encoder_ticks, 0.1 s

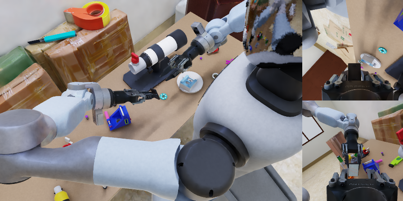R joints -152 -20 77 103 90 12 -48, 343 -91 641, 8 97 -23, 83 -19 -53, 47. L joints 144 51 -74 -90 87 0 -57, 332 -11 615, -38 -84 -39, 81 -10 -57, 34. Camera -15 357 1415, 36 -37 -86, -72 -70 0
320,1815,2921,3216,3072,2186,1498,47,3692,2634,1207,1029,3042,2043,1395,34

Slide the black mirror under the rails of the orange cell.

312,1727,2876,3187,3096,2219,1493,46,3692,2634,1207,1029,3042,2043,1395,0
